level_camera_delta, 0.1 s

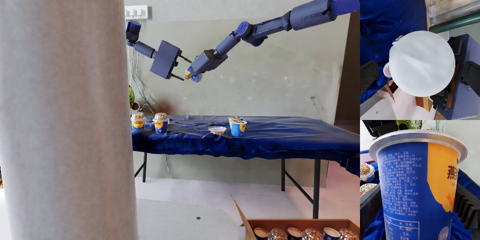R 65 -37 913, -57 53 63, 66 -16 73, 58. L 25 -60 927, 90 44 -5, 42 -88 -21, 81. Camera 217, 0 18 98, 100 0 0

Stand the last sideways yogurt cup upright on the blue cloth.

R500500500500500500496 L504501499500500500501
